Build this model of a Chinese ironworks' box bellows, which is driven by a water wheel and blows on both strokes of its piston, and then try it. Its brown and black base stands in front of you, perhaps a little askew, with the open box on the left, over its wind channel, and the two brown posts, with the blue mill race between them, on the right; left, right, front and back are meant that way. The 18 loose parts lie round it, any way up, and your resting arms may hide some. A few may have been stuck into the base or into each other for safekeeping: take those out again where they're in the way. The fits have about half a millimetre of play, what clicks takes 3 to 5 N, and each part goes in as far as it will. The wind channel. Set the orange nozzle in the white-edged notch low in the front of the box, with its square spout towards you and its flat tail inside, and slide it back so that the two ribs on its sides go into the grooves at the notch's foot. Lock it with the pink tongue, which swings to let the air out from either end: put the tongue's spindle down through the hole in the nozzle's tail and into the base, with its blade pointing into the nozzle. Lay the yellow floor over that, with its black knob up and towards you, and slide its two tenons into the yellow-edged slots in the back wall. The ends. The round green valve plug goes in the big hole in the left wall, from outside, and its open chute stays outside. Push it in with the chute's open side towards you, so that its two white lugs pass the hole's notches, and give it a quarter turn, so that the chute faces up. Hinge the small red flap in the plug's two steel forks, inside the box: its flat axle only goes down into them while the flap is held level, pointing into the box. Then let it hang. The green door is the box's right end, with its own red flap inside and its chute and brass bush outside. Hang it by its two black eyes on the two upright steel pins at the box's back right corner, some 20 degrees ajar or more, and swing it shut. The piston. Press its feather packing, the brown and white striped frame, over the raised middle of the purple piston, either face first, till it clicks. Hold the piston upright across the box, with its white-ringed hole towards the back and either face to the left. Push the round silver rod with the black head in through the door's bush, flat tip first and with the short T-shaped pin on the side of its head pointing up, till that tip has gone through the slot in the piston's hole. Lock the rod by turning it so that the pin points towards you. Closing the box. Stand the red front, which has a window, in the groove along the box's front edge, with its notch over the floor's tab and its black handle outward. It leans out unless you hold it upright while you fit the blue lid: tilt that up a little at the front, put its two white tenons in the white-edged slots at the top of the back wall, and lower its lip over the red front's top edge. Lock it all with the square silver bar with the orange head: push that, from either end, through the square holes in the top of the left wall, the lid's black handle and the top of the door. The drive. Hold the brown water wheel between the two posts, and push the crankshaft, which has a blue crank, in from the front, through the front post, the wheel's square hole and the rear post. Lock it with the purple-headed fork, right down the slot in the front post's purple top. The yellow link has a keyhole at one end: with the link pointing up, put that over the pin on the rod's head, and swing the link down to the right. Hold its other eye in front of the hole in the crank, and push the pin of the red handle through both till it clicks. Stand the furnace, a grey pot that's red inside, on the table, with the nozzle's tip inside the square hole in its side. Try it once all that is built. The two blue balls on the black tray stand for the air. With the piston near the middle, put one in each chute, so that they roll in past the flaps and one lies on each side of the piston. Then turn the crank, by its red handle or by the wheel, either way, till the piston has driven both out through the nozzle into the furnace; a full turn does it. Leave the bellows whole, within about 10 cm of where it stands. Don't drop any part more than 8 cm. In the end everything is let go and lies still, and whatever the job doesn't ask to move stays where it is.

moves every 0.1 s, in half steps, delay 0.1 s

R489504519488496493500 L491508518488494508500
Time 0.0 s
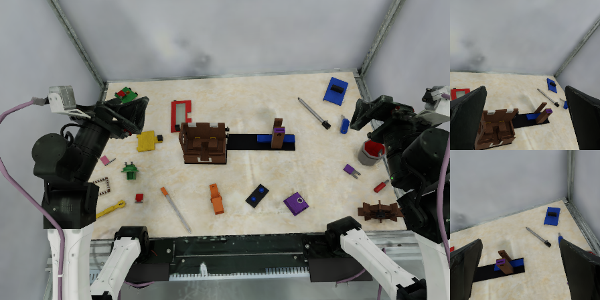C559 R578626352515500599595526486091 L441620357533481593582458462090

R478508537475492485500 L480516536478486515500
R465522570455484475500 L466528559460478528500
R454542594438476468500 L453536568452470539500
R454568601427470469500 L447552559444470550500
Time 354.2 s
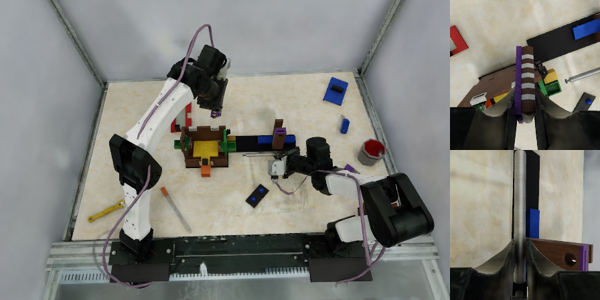C559 R532723378424543549499424565013 L486686400525584547593492465016

R491446554526496507490
R492448542524496508490
R492448537524498508490
R493448537524498508490
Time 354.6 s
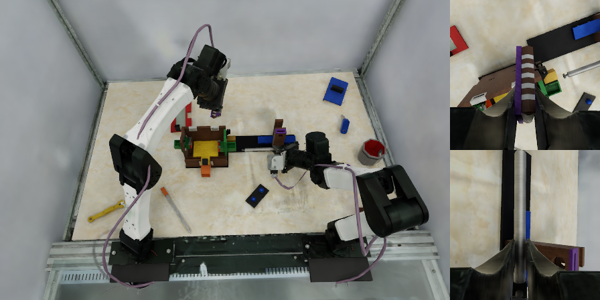C559 R532723381423542548499424565013 L486686400525584547593492465016

R493446537524498508490
R493448535523498506490
R493448535523498506490
R493452532521500507490
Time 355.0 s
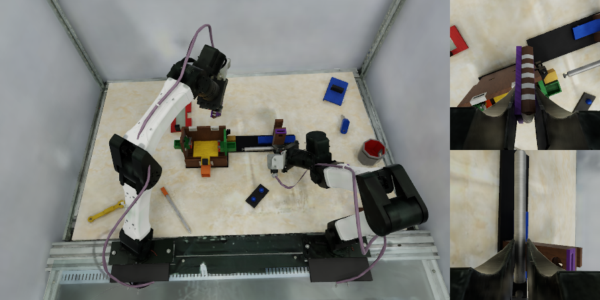C559 R531721382423540549499422563013 L486686400525584547593492465016

R496464524518500505490
R498478514511500504490
R499486507507500501490
R500492504
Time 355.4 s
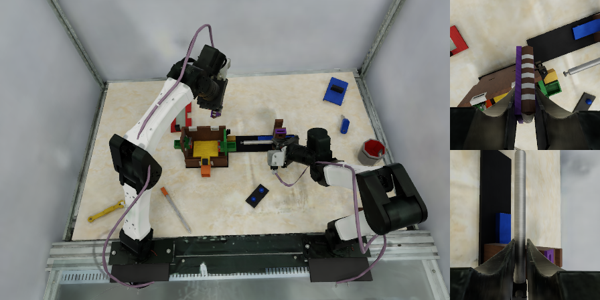C559 R531716385422535552501418557013 L486686400525584547593492465016

hold
hold
hold
hold
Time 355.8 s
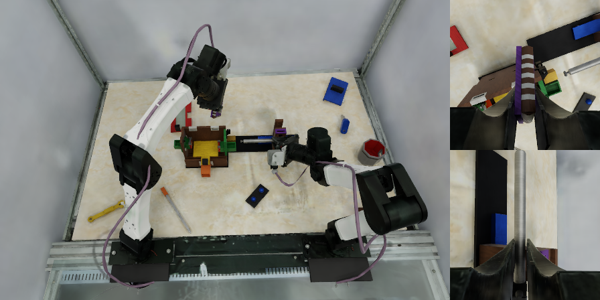C559 R531716385422534552501417556013 L486686400525584547593492465016

R494500501
R488500503497504499490
R487500506
R488502508499506498490
R490506507496508497490
R492506506496508497490
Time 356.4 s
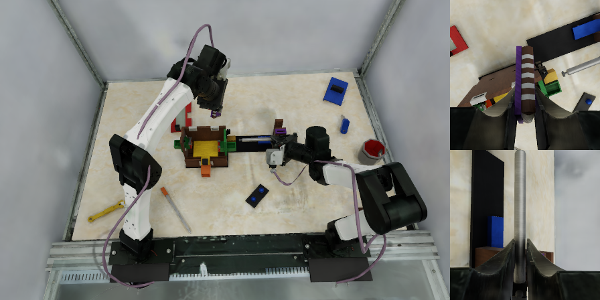C559 R529715386422534552500417555013 L486686400525584547593492465016

R493504508497508499490
R496504506496508500490
R498506505496508500490
R498504505497508499490
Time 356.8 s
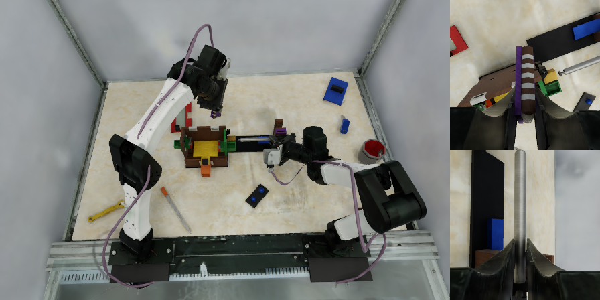C559 R528715387422535553501417555013 L486686400525584547593492465016

R498502505497508499490
R498502505497506499490
R500502504498506501490
R499504503
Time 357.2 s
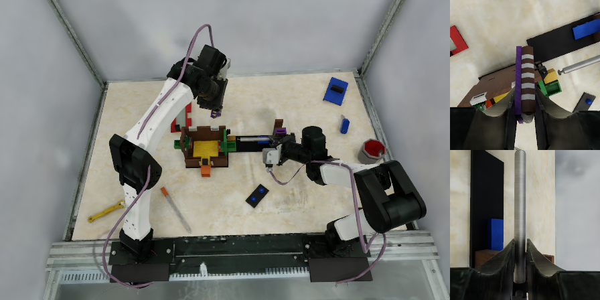C559 R528715387423535554501417556013 L486686400525584547593492465016

hold
hold
hold
hold
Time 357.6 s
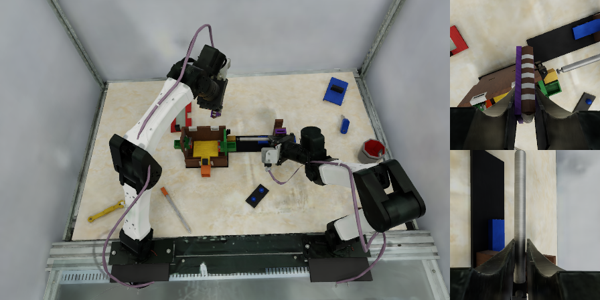C559 R528716387424535555502418557013 L486686400525584547593492465016

hold
R502498499
hold
R501498497
R501498497
R501498497
R500498496
R500496496504498498490
R500496496
R500498496
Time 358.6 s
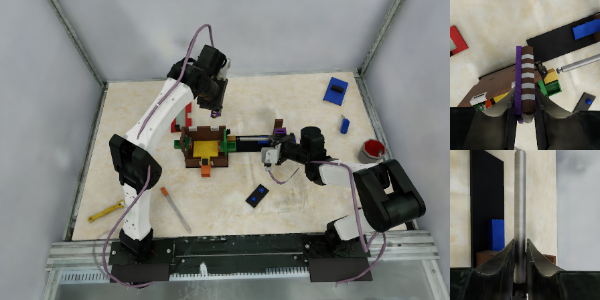C559 R528716387424535555502417556013 L486686400525584547593492465016

R501498497
R501498497
R501498497
R501498497
hold
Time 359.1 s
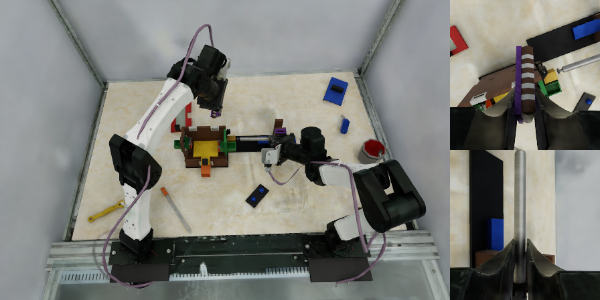C559 R528715387424535555502416555013 L486686400525584547593492465016

hold
R501504497
R501504497
R499504498
R498504496
R498504496
R501504497
R495502498
R488502499
R486502498
R486502498
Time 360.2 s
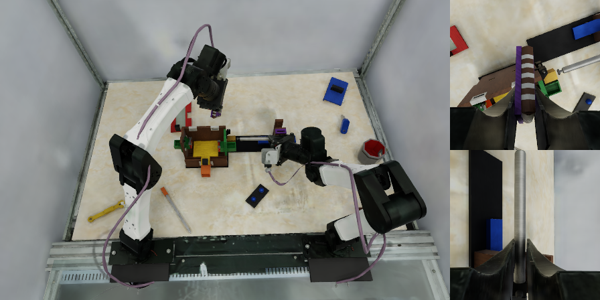C559 R527715386424535554501416555013 L486686400525584547593492465016

R490502503
R493502504
R493502504
R493500504
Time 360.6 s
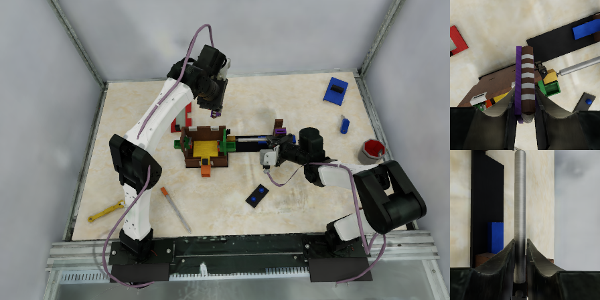C559 R526715386424535555500416554013 L486686400525584547593492465016

R493500504
R493500504
R493500504
R493500504
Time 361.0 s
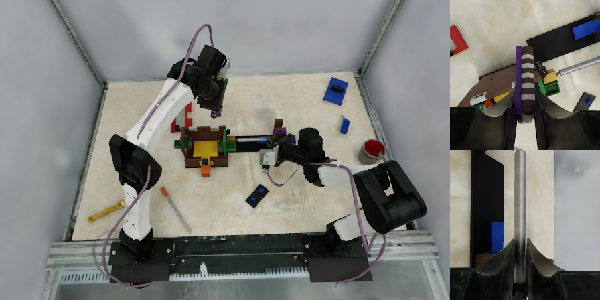C559 R526715386424535555500416554013 L486686400525584547593492465016

R493500504
R494500505
R495500504
R495500504
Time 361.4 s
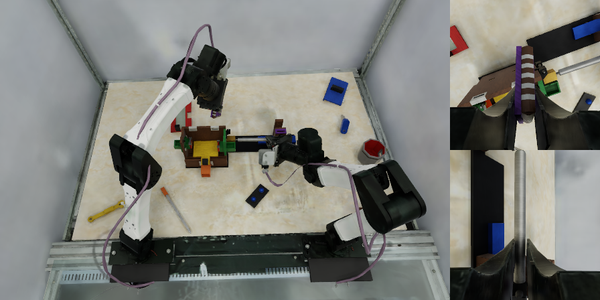C559 R526715386424535555501417555013 L486686400525584547593492465016

R497498504
R497498504
hold
hold
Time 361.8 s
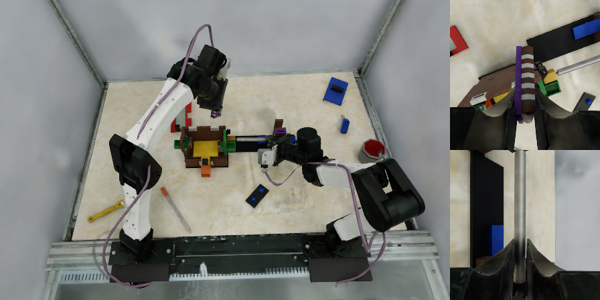C559 R525715387424535555501417555013 L486686400525584547593492465016

hold
R496500500
R489500501
R487500500
R487498502
R489498501
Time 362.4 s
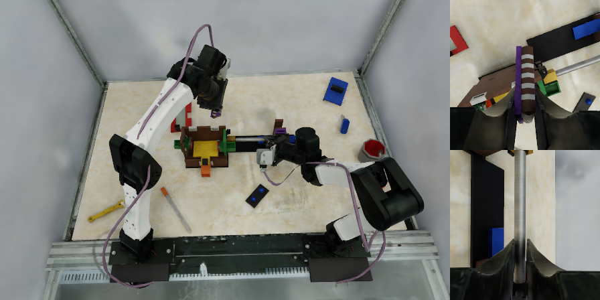C559 R523715387424535554501417555013 L486686400525584547593492465016

R489500501
R491500500
R493500499
R496502500
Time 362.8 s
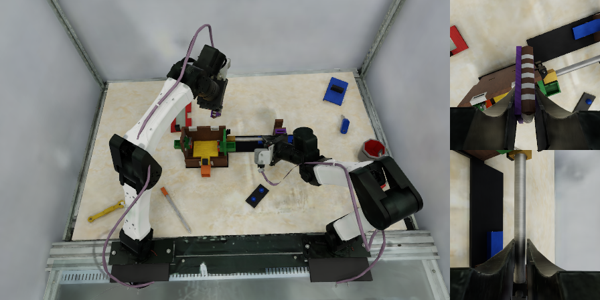C559 R522715387424535554501417555013 L486686400525584547593492465016

R496502500
hold
hold
hold
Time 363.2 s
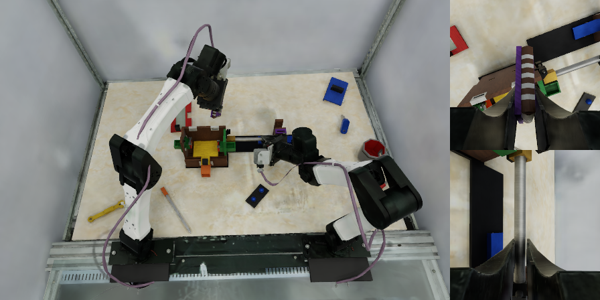C559 R521715387424535554501417555013 L486686400525584547593492465016

hold
hold
hold
hold
hold
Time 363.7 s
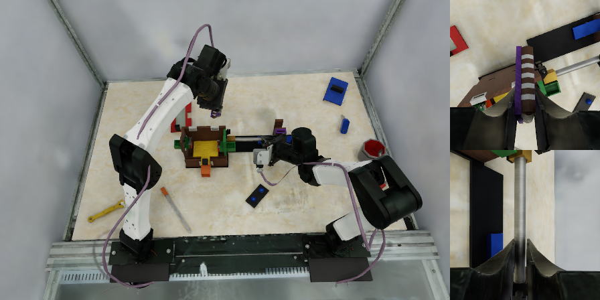C559 R521715387424535555501417555013 L486686400525584547593492465016

L505484493501498502490
L508466485504496505490
L515456466512492507490
L522466445520486513490
L520482417528480517490
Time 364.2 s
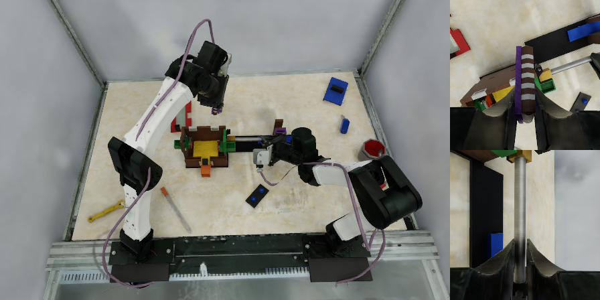C559 R521715387424535555501417555013 L489679396524582552593495464016

L515484408541472516490
L505488420555466509490
L500488436566462499490
L488506452569460491490
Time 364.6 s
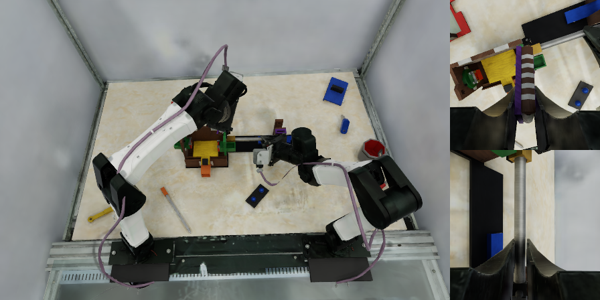C559 R521715387424535555501416555013 L491678375515573566594509468016

L484518463568460484490
L478536473565460479490
L474544479563462474490
L473548491554466474490
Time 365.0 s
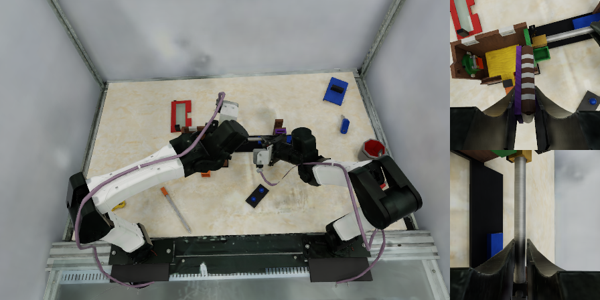C559 R521715387424535555501416555013 L487686364510552585597512481016

L475544499547470473490
L480538510539474474490
L480540510531478478490
L481542511527482482490
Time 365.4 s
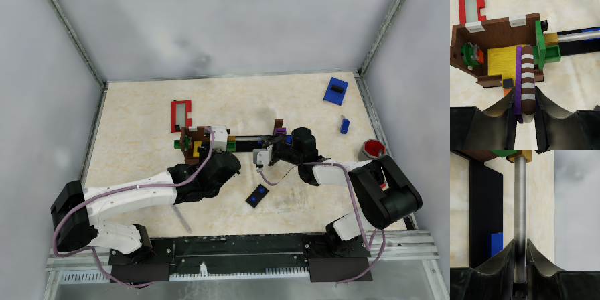C559 R521715387424535555501416555013 L483694362507537593599506490016

L481544511522484485490
L482544513519486489490
L483542515516488492490
L482540518513490496490
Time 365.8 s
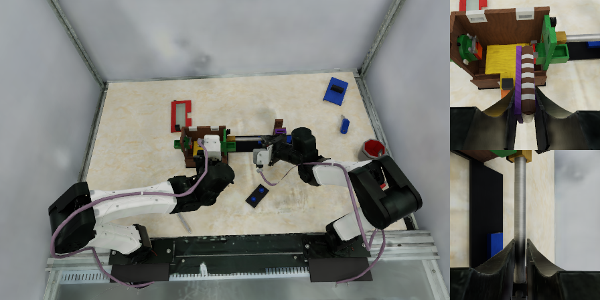C559 R521715387424535555501416555013 L481701363506531595600500493016

L481540520511492499490
L480542523508492503490
L479548526506492504490
L484546530503494505490
